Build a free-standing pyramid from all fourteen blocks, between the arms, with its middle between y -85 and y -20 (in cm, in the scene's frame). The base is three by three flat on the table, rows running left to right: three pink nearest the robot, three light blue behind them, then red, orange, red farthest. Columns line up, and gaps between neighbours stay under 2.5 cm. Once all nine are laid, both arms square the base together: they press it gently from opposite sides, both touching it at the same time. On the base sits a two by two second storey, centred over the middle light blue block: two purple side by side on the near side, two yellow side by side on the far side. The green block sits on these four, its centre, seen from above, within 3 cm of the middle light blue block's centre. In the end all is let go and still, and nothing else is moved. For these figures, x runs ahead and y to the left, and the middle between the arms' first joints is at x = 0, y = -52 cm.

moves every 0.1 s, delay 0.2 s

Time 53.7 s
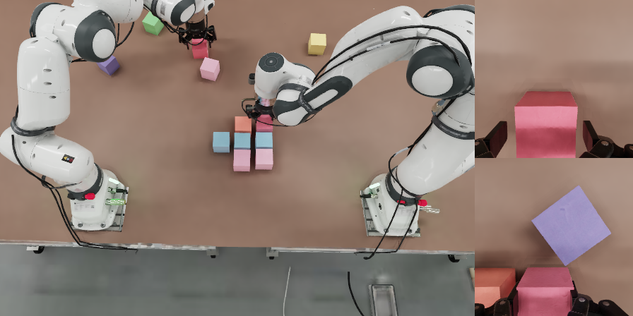C569 R524781394500600500600500500053e604636360 L458784481500600499600500508078e398661394

R498500500500500500515 L499491498501501500485
R498499499500500500515 L497482496501501500485
R499499499500500500515 L497455495501501500485
R499499499500500500507 L497428494
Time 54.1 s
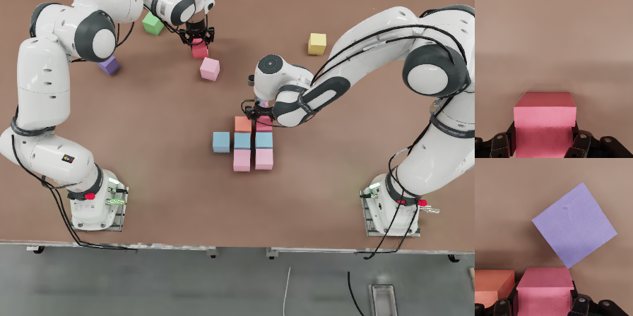C569 R523783394500600500600500500057e603637361 L458783482500600499600500507055e398660394

R502490497 L500413482
R504482496 L503408469
R504456496 L511433444
R505431495 L517461422497501500490
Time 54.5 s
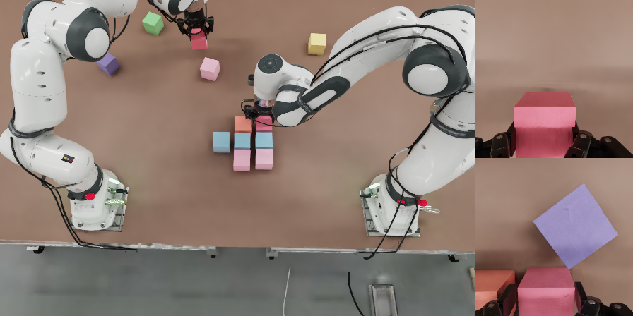C569 R523782394500600500600500500068e603637360 L459767483500600502600500506055e397654390

R509429495501494500500 L521486400496500499490
R513437496502489501500 L523499389496500499490
R520460494504479503517 L522500386497499498490
R525481492505471505517 L519498386498499498490
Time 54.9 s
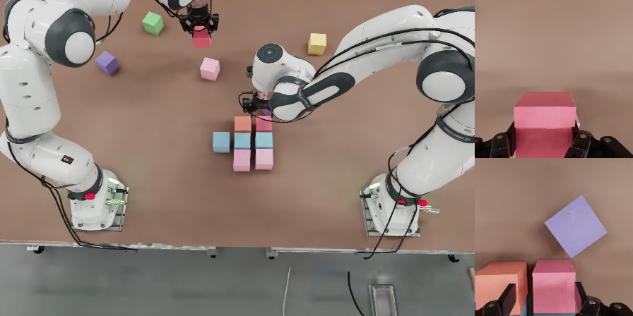C569 R521769395499600501600501501068e607633354 L466754467499600502600501503055e396643378

R529495491506464506516 L516495387
R530499491507461508500 L514493389499499499490
R532498491508459508500 L514493390
R533495492510458509500 L514493392500499499490
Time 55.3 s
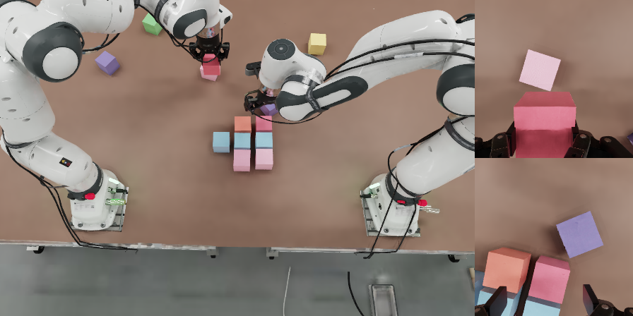C569 R523762394493600505595506530085e612628345 L475755437499600500600501500055e395635366

R534493493511458509500 L513494399
R535492494512458509500 L511495406500499498490
R535492495513458508500 L504498428
R533492494513457509500 L499501448499498498490
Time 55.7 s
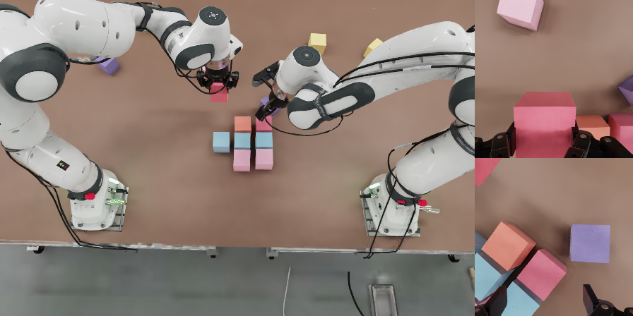C569 R527763393481598506577511563085e615626339 L482755410498600500600502498055e394630354

R532492493513456509500 L493509471499497498490
R531492492513454510500 L491516484499496499490
R529492492512457510500 L491521490499496499490
R527492492511459510500 L492525492499496499490
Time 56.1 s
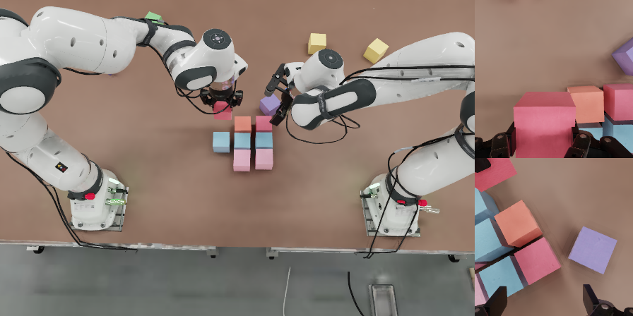C569 R534763392470595505543509590085e619624333 L485756393499600501600501496055e393628348

R523492492509468508500 L494523494499497499490
R518492491506477506500 L495520496
R512491490503486504500 L495513498
R508491490502493503500 L495507499
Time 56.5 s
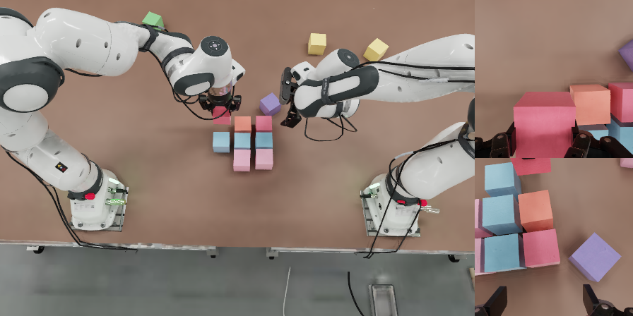C569 R540764392462593502510502599085e621624332 L484762391500600500600500497055e394629349

R506491490501496503500 L495504499
R506492491500497503500 L495502499
R507493492500498502500 L495502499
R508493492 L495502499
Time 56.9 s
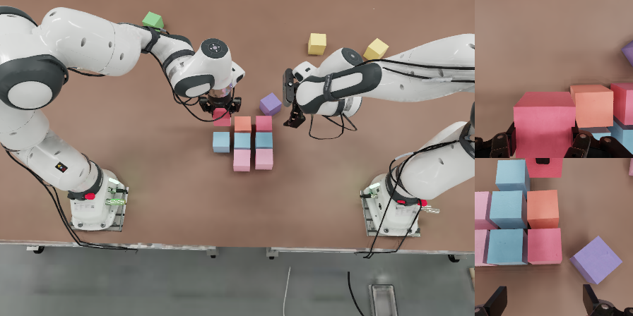C569 R540763391461592501503500600085e622624331 L484764391500600499600500498055e395629351

R507493492 L495502499
R507493492 L495501499
R507493492 L496500499
R507493492 L497498500
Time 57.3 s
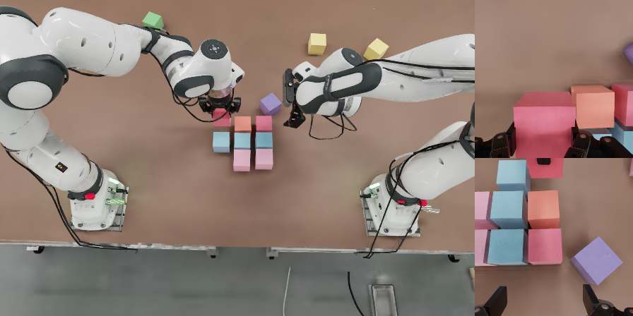C569 R540763391461592501502500600085e622624331 L484764391500600499600500499055e395629351

R507493492 L498498500
R507493493 L498497501
R506494495 L498497500
R504496497 L498497500
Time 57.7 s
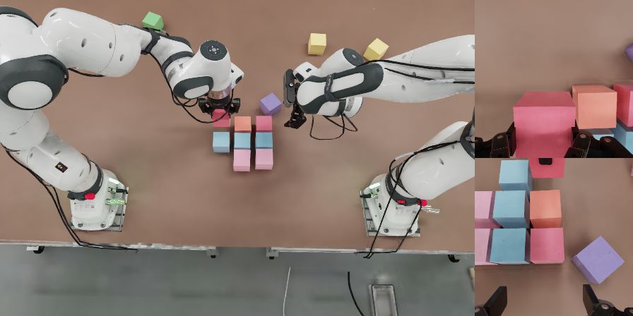C569 R541763390461592500502500600085e623623330 L483765390500600499600500499055e395629351

R502498499 L498497500
L498497500
L498497500
L498497500
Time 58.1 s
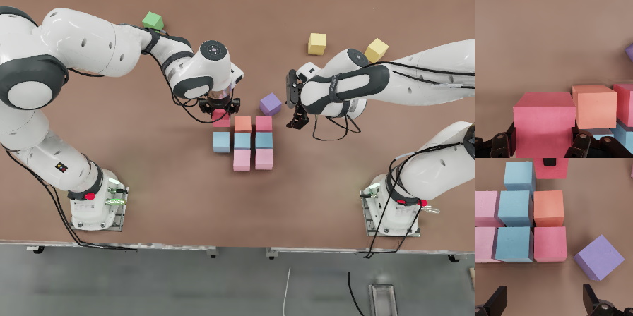C569 R542761389460592501501500600085e625623328 L483765390500600499600500499055e395629351

L498497500
L498502500
L498507499
L498518498
L500528498
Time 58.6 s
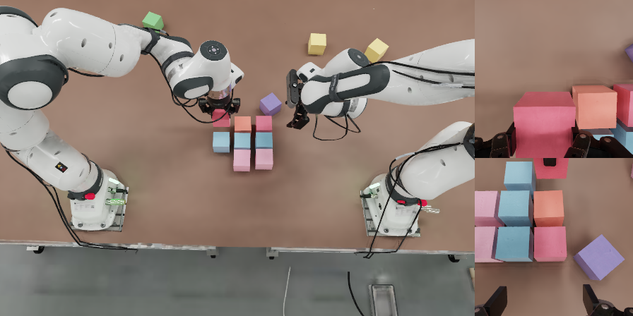C569 R542761389460592500501500600085e625623327 L483765390500600500600500499055e395629351

L502537498
L505544498
L507544498
L508542498
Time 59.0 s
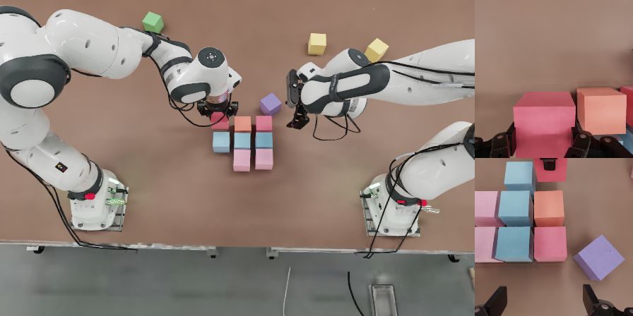C569 R542761389460591500501500600085e625623327 L482769390500600502600500499055e396630352

L508534498
L509527499
L509518500
L509512501
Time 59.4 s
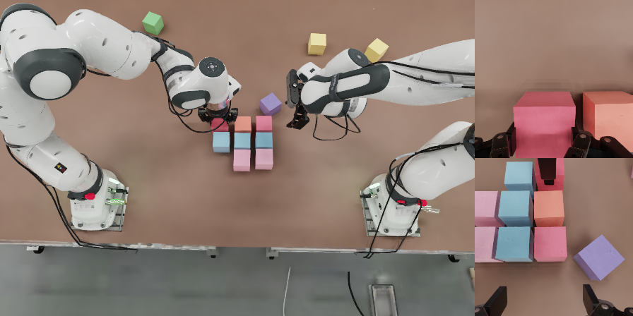C569 R542761389460591500501500600085e625623327 L481780390500600501600500499055e401634358

L509508501499501500514
L509506502499501500514
L509505502499501500514
L509505502499501501507
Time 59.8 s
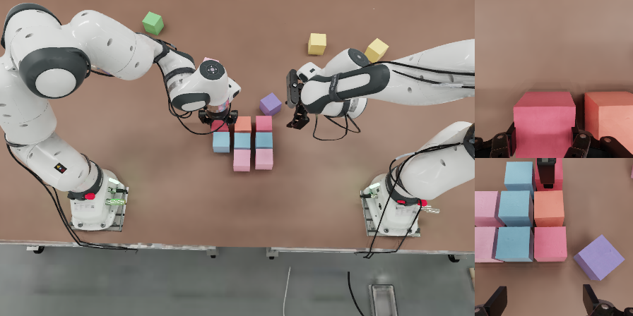C569 R542761389460591500501500600085e625623327 L481782389501600501600499499058e402635359

L506496501
L504488499
L503461499
L502435499
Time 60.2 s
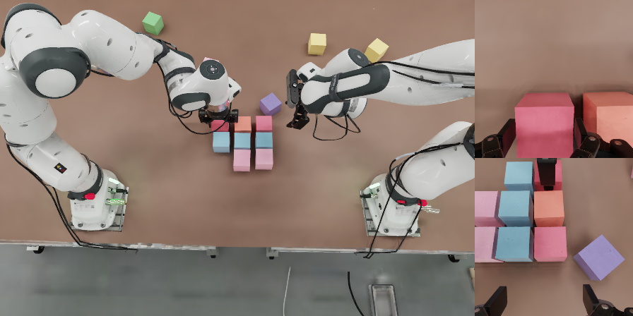C569 R542761389460591500501500600085e625623327 L482782390501600501600499499069e401634358

L499428509498502501500
L495432520499504500500
L489456544498507500517
L486479562496509500517
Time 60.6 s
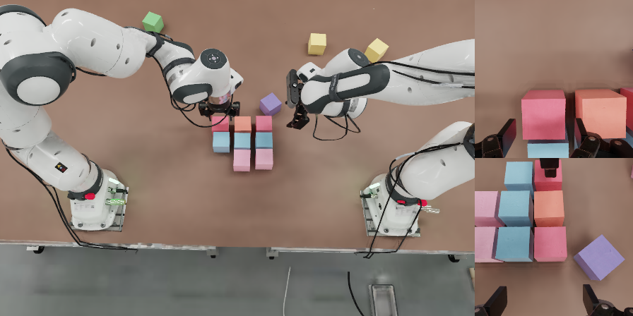C569 R542761389460591500501500600085e625623327 L483768392500600502600500498069e397631353

L484496580494511500517
L485505591493513500500
L487509596493514500500
L490512597493515500500
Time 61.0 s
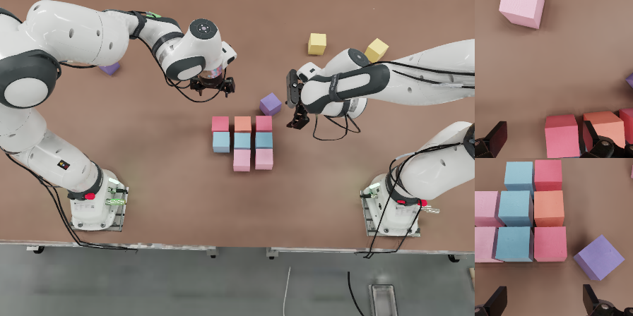C569 R542761389460591500501500600085e625623327 L476757411500600506599500489086e391629352

L493512592494514501500
L494512587495514501500
L499514568496511501500
L502516549496509501500
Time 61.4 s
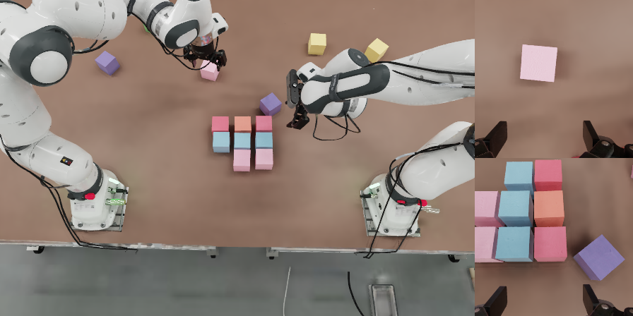C569 R542761389460591500501500600085e625623328 L469757439501600504597500477086e392634364

L505523528496506501500
L507528513496505501500
L506532506496504501500
L506534504497503500500
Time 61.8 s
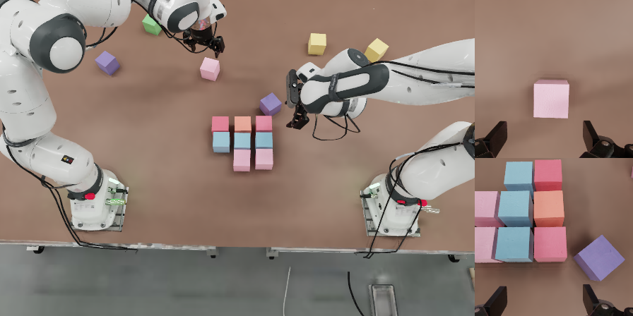C569 R542761389460592500501500600085e625623328 L468760454501600503596500471086e394639374

L506529505498503500500
L506525506498503500500
L505518506
L506513506
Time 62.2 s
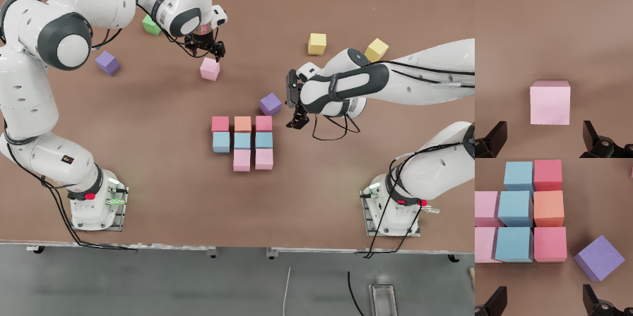C569 R542761389460592500501500600085e625623328 L468767454500600501595500470086e395642377

L506510506
L506509506
L506509506
L506509506
L506510505
L505510505
L505510505
L505510505
L505510505
L505510505
L505509505
L505508504
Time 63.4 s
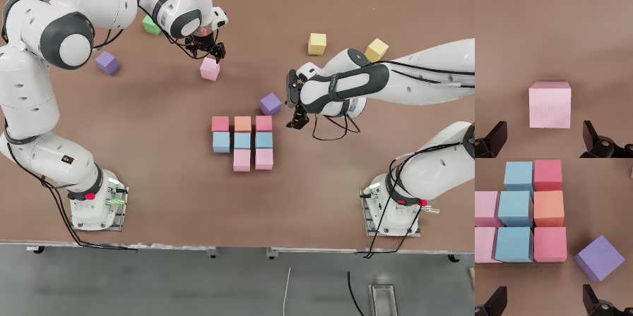C569 R542761389460592500501500600085e625623328 L468768454500600501595500469086e396643378

L503504502
L502501500
hold
L500498499
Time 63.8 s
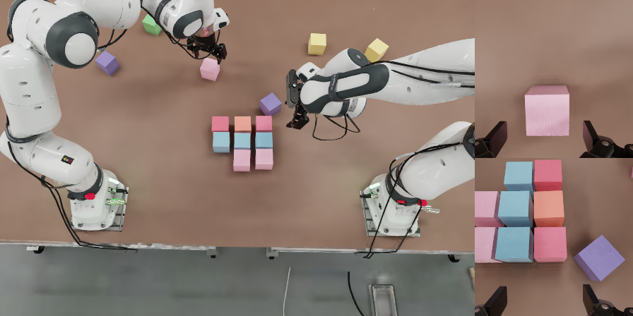C569 R542761389460592500501500600085e625623328 L469771455500600500595500468086e397645380

L499498499
L499498499
L499498499
L499498499
L499499498
L499499498
L499499498
hold
